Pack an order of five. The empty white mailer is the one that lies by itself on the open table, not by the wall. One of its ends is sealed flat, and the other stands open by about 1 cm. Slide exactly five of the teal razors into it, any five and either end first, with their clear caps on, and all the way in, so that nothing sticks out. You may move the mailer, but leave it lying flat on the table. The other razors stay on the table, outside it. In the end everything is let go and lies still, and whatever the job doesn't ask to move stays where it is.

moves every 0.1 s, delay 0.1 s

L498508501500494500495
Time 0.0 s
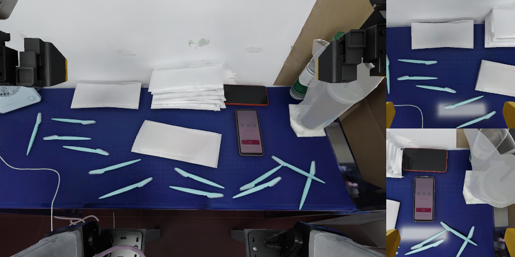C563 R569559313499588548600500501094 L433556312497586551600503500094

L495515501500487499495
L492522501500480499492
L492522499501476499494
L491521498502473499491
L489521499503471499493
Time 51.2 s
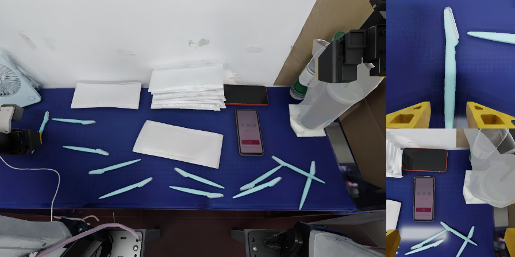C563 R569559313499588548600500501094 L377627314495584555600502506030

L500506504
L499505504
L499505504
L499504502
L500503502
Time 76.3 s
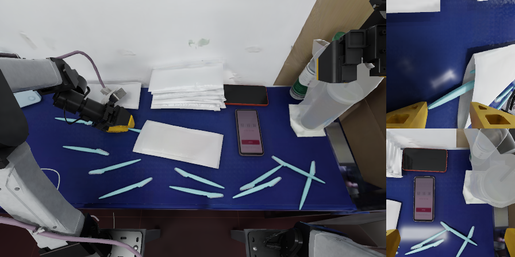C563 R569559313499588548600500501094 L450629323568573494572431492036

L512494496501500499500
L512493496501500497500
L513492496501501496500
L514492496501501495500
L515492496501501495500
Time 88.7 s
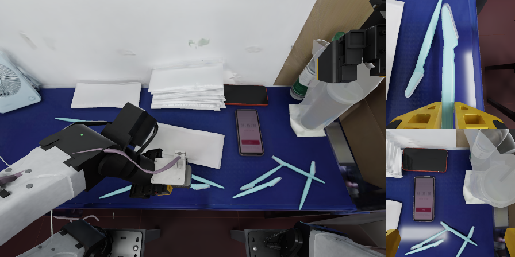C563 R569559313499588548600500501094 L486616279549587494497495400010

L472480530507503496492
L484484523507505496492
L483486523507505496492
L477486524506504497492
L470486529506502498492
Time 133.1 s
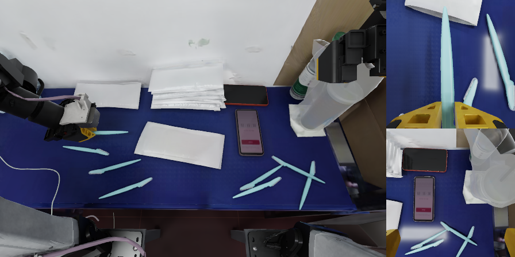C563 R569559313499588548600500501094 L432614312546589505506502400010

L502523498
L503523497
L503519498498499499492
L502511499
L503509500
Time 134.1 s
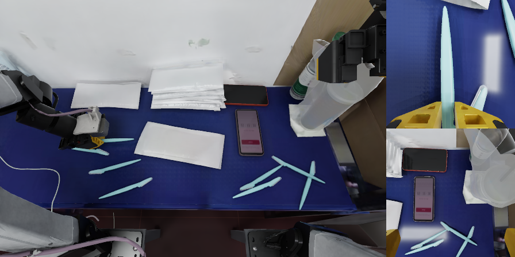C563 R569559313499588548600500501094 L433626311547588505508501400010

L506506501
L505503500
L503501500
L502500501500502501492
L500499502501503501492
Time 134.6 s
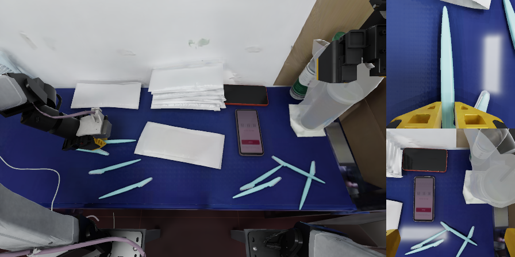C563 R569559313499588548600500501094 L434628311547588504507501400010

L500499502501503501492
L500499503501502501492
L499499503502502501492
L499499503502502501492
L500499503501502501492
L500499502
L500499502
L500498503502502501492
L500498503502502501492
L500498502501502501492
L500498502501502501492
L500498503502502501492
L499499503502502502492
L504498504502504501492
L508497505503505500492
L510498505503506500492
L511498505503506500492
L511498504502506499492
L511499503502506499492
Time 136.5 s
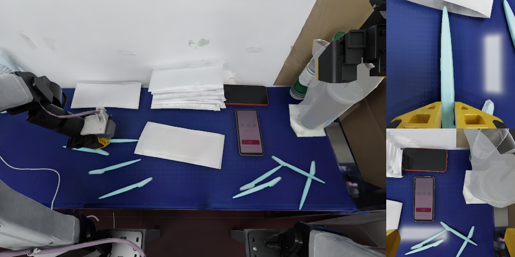C563 R569559313499588548600500501094 L437628312548588503503502400010

L510499503502505499492
L508499503502505499492
L506499502501504499492
L503499502501503500492
L501500501501502500492
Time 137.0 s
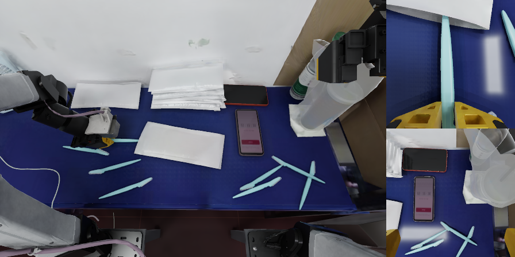C563 R569559313499588548600500501094 L439628312549587501499502400010

L499501499500501501492
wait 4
L508502500500503499492
L517503501500504498492
L524504501500506498492
L527503501500507497492
L529501501500507497492
L531500501500506498492
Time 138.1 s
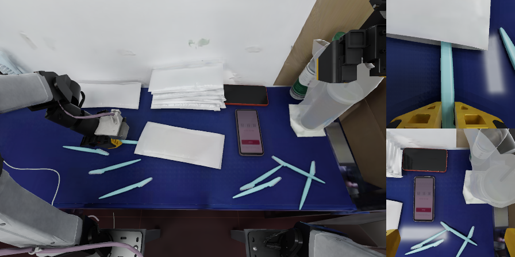C563 R569559313499588548600500501094 L446630312550587497491502400010

L529500501499506499492
L525499500499505499492
L515499501
L508499502
L503499502500499499528
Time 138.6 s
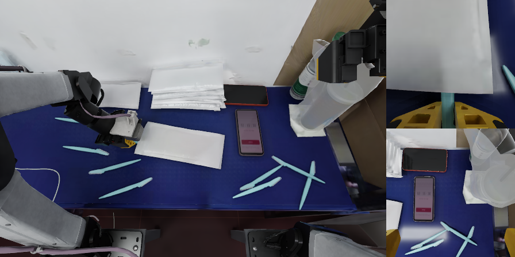C563 R569559313499588548600500501094 L456630312550586493482502402010

L503499502500499499528
L503499502500499499518
L503499501
L503499501
L503499501
L498487502496494500500
L493475503492489500500
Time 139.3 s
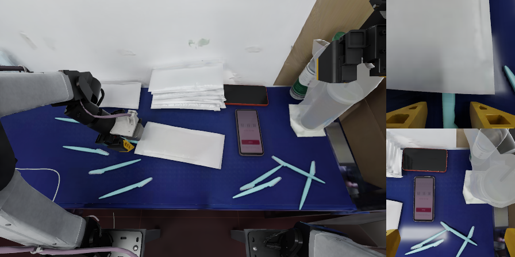C563 R569559313499588548600500501094 L456630312550586493483501401036

L489462507490484500500
L487454514492481501500
L489465514484464504500
L493478513476450507500
L496485509468438509500
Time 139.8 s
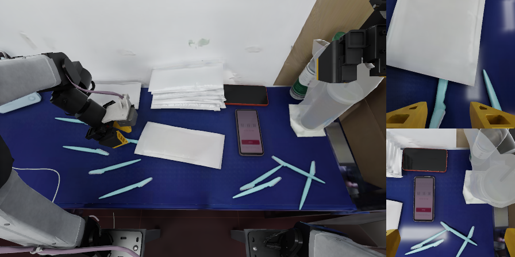C563 R569559313499588548600500501094 L453621312552585487507481402036

L497486507464432510500
L497487507462429510500
L497487507461427510500
L482486509470444504500
L468486511480460497500
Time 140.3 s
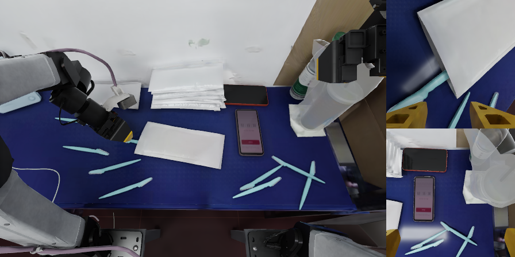C563 R569559313499588548600500501094 L452621312551585487573449455036

L468488513491476495500
L470494512495485493500
L472495510496490492500
L472495512498491491500
L478496510501494494500
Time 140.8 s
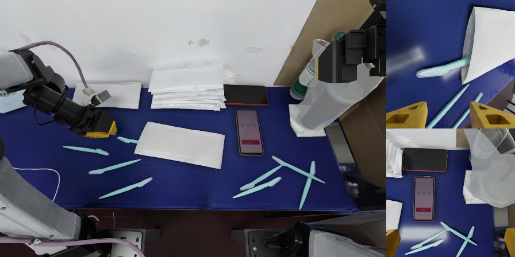C563 R569559313499588548600500501094 L440619314561578489578438491036

L490500509503498496500
L499503509504500497500
L501506509503500497500
L501506508503500497500
L500504506503500498500
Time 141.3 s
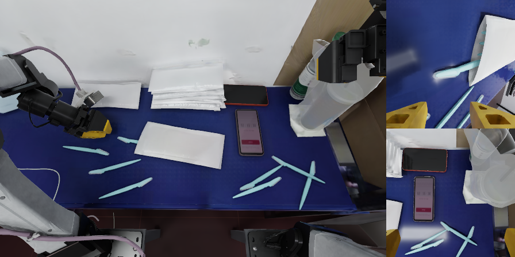C563 R569559313499588548600500501094 L437622315566575491575434496036

L501504505503500498500
L502505505
L503505503
L503505501
L504505501500500498500
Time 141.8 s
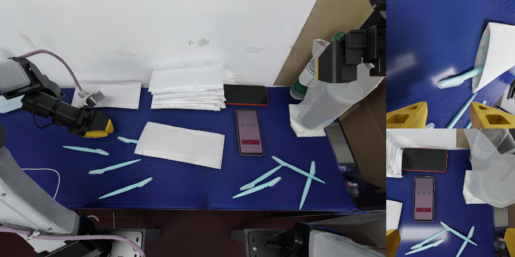C563 R569559313499588548600500501094 L437624317567574493574433495036

L503503501
L503502500
L502500500
L502500501
L502500501
L502500501
L502500501
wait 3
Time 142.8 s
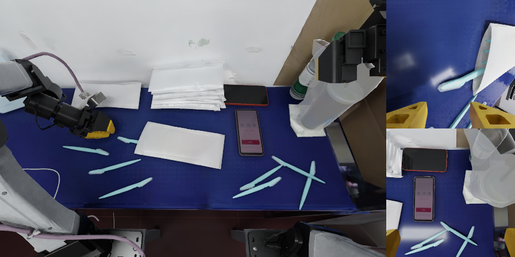C563 R569559313499588548600500501094 L437625317568573493573432495036

hold
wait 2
L500497501502500501500
L499494502503500501500
L502499500503500502500
L504504498504501503500
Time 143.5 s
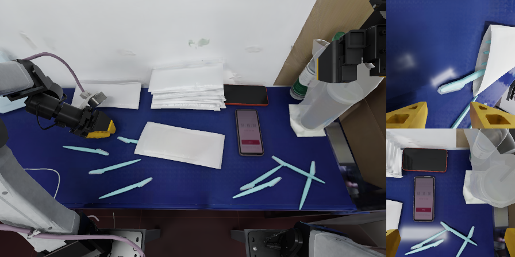C563 R569559313499588548600500501094 L438626317568573494573432495036

L506503497503501503500
L506499498502500502500
L504496500503499502500
L505496499
L507497498
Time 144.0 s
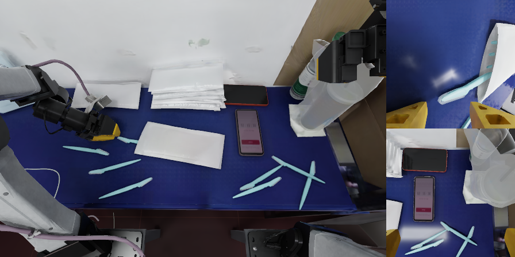C563 R569559313499588548600500501094 L440629316568573495573432493036

L510497497
L511497496
L512497495
L512497494
L512497494
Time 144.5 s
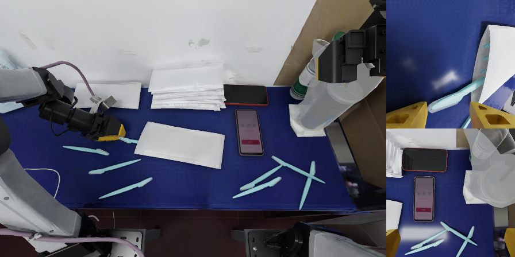C563 R569559313499588548600500501094 L445629316568573496573432492036

L512497494499500502500
L512496495499500501500
L512496495499500499500
L513495494499500498500
L513495494500500498500
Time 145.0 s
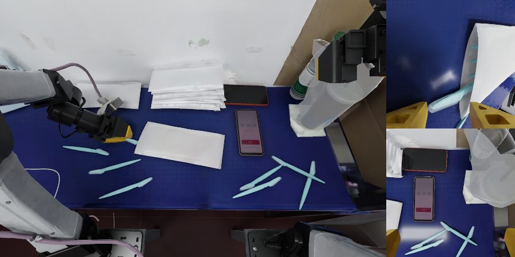C563 R569559313499588548600500501094 L450629315569572495572431492036

L515494494500500497500
L515494494500500497500
L515494495499500496500
L515494495500500496500
L515494496500499496500
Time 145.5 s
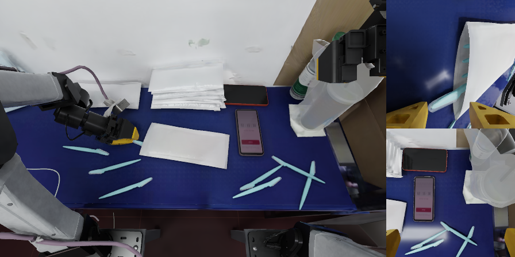C563 R569559313499588548600500501094 L456628313573568494568427492035

L510494497
L509495496
L508495497
L507496497
L507496497
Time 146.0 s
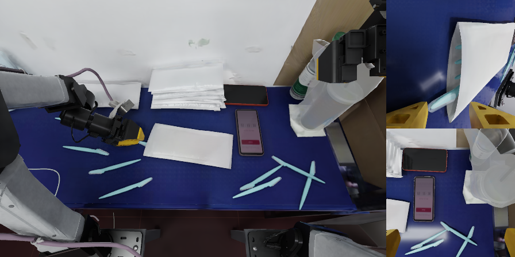C563 R569559313499588548600500501094 L460628312576565494565424493035

L507496497
L507496497
L504496497
L501496498
L500497497499500502500
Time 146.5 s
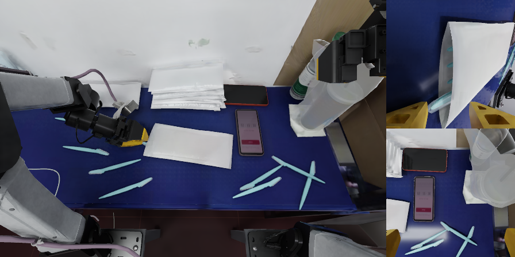C563 R569559313499588548600500501094 L463628312576565494565424494035

L500498496498500501500
L500499497
L499499498
L499499498
L499499498
L499499498
L499499498
L499499498
L499499498
L499499498
L499499498
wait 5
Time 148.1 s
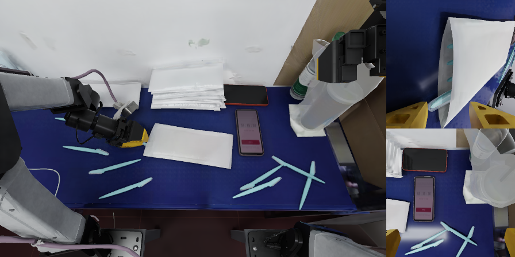C563 R569559313499588548600500501094 L463628311576565493565424494035

hold
L500499502
L501497502502500500500
L501495503
L504496502503499500500
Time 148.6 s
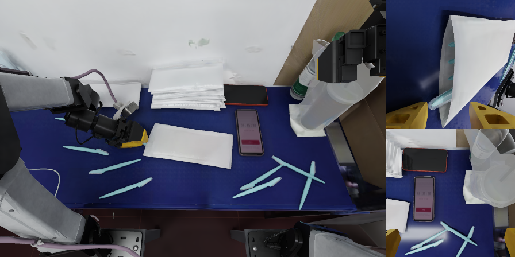C563 R569559313499588548600500501094 L463628311575566493566425494035

L506497502503497500500
L508498502502497500500
L509498503502497499500
L510498503
L511497503
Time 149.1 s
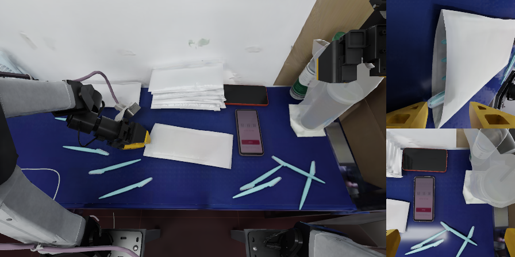C563 R569559313499588548600500501094 L465628310574568495567426495035

L509496504
L509496504502499498500
L509497504502499497500
L508496504502499497500
L506496505502499497500
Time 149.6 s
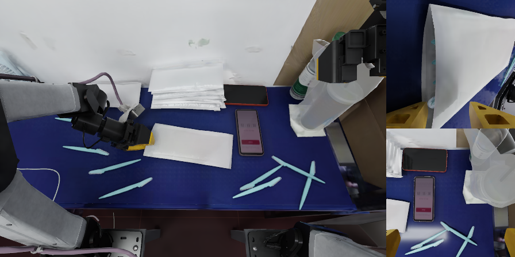C563 R569559313499588548600500501094 L468628309573568494568427495035

L504495506502499497500
L504497506502499496500
L504498505501499496500
L504497505501499496500
L504498505501499496500
L504498505501499496500
L504498505501499496500
L504498505501499496500
L504498505501499496500
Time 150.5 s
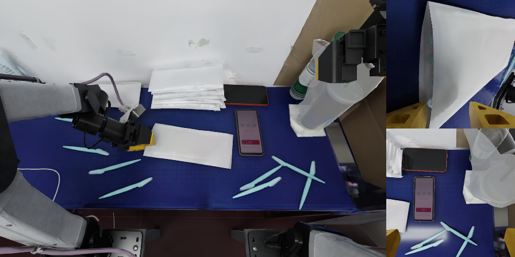C563 R569559313499588548600500501094 L468628309573568494568427497035

L504498505501499496500
L504498505501499496500
L504498505501500496500
L504498505501500496500
L503499505501500497500
L502499505
L502499505
L493499508503500500500
L484498512504500502500
L481497512504500502500
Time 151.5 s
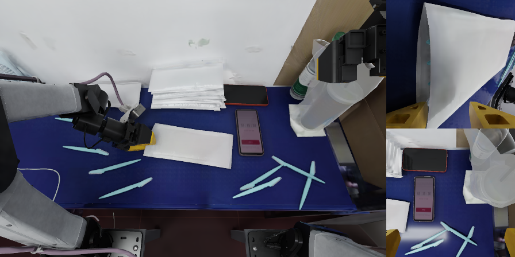C563 R569559313499588548600500501094 L468627309574567494567426497035

L479497514505501501500
L487486505507506502500
L494476497509511502500
L495465499515515504500
L492455507523517506500
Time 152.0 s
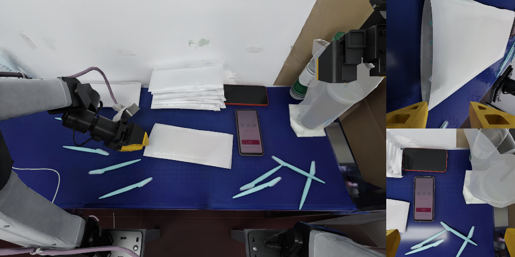C563 R569559313499588548600500501094 L464623306573568490568427495035

L492467512538529502500
L494483511548542499500
L496495507554552496500
L497497506558557495500
L485497499547544500500
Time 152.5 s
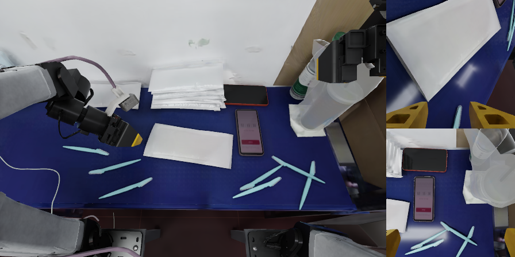C563 R569559313499588548600500501094 L463613307569572494554442439035

L473496490535529505500
L472496487523517507500
L468498483518511509500
L465501480515508510500
L461501476514506512500
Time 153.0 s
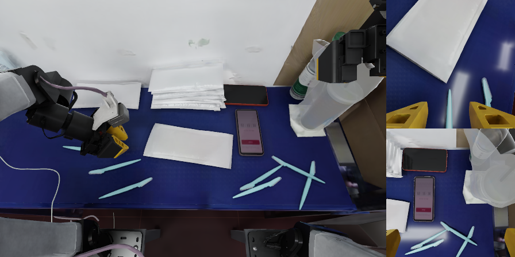C563 R569559313499588548600500501094 L455611302563578501533474409035

L470501483510506509500
L472501483510507509500
L472503482509506509500
L471501481509505509500
L475500484508505508500
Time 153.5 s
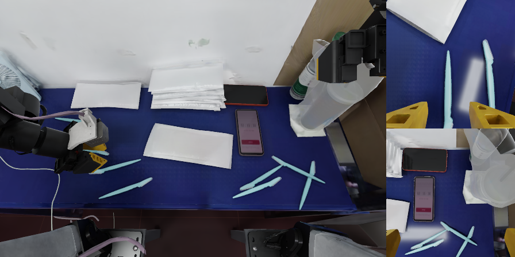C563 R569559313499588548600500501094 L443611294553584510533490406035

L482501488506505506500
L488507492505505503496
L492510496504504501500
L494512498504502500500
L494511500504502500500
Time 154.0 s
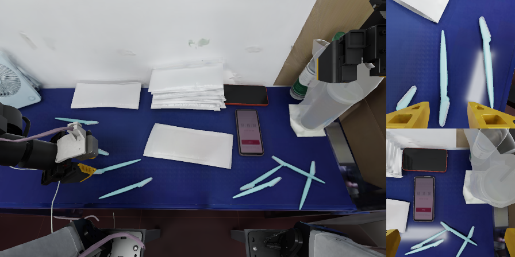C563 R569559313499588548600500501094 L438612289549586513530498404032

L496509500503501500500
L498508503503501499500
L499508504502500498500
L500507504502500498500
L501506504502500497500
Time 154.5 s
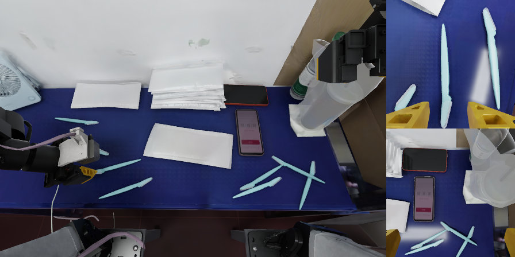C563 R569559313499588548600500501094 L437615289548586515528501404032

L501505503501500497500
L501503503501500497500
L501503503501500497500
L500503503501500497500
L500503503501500497500
L500503503
L500502503
L500502503
L500502503
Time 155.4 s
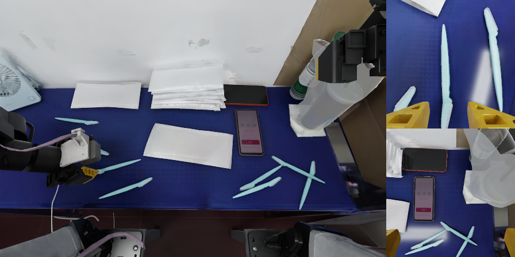C563 R569559313499588548600500501094 L438616290549586515528501404032

L499501502
L499501502
L499501502
L499501502
L499501502
L499501502
L499501502
L499501502
L499501502
hold
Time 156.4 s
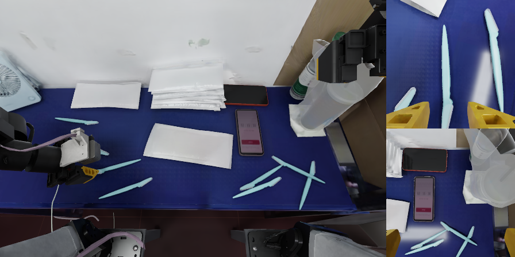C563 R569559313499588548600500501094 L438617290550585516528501404032

hold
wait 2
L499510500499500503500
L498519499498500506500
L500525497497500506500
L502526495495500505500
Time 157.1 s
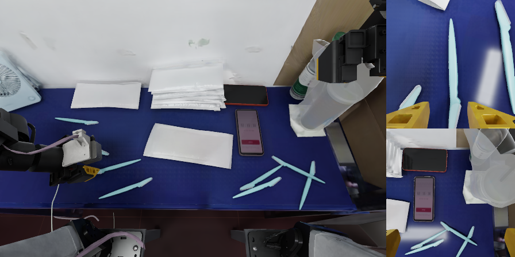C563 R569559313499588548600500501094 L436620291547586519529505404032

L503518495495500504500
L503515495495499502500
L502515496497499502500
L502513496497499501500
L503512495496500501500
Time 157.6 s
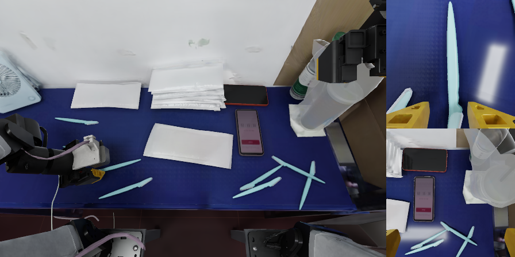C563 R569559313499588548600500501094 L437627291545588518529505404032

L502511496497500501500
L502511496497500501500
L503509496497500501500
L502507497497500501500
L502506497497500501500
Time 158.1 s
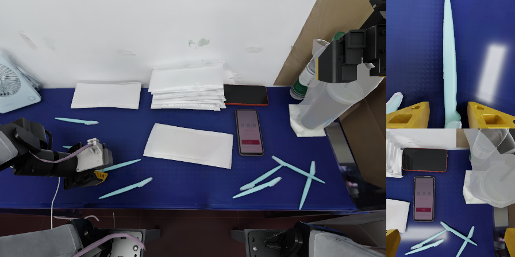C563 R569559313499588548600500501094 L437631291545588518529505404032

L502506496497500501485
L502506496497500501485
L501506497497501502492
L501506497497501502500
L502504498498501501483
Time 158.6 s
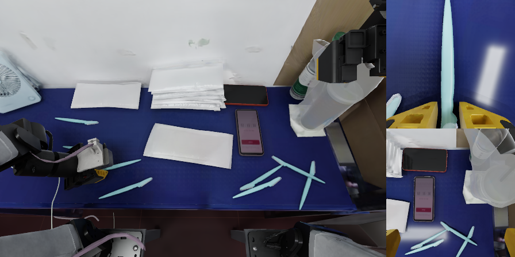C563 R569559313499588548600500501094 L438631291546587518530504405018

L504502499499501499483
L503502499499501500489
L503502499499501500489
L503502498499501500489
L503502498
L503502499
L503502499
L503502498
L503502498
L503502498
L503502498
L503502498
L503502498
L503502498
L502502498
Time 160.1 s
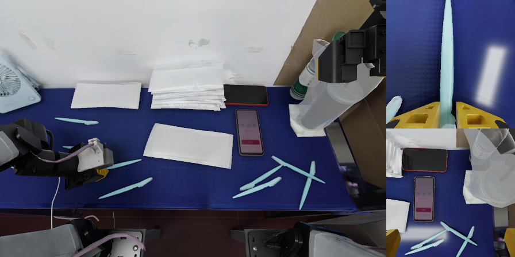C563 R569559313499588548600500501094 L438631291546587518529504404012

L500492499
L498482499500501501490
L497465501500502502490
L493451508503503504490
L489443515507504506490
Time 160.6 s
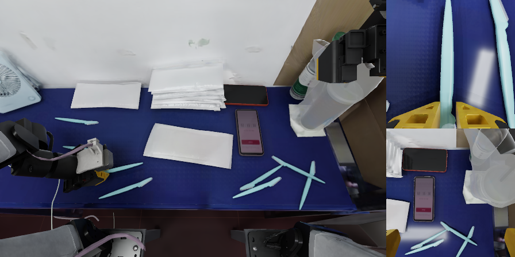C563 R569559313499588548600500501094 L440626288549586512528498404012

L490443513506504507490
L488451519505508508490
L485460527504512510490
L484476533502514510490
L485490530499514509490
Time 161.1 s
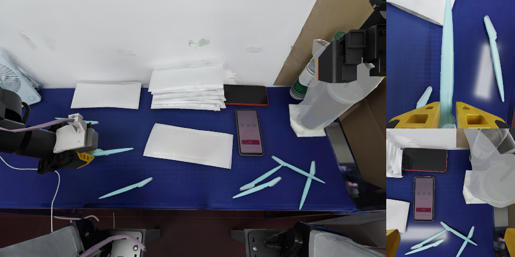C563 R569559313499588548600500501094 L438607295546588511519502402012

L487496524499512508490
L492500517500507505490
L496502512501504503490
L497503510502502501490
L498502510
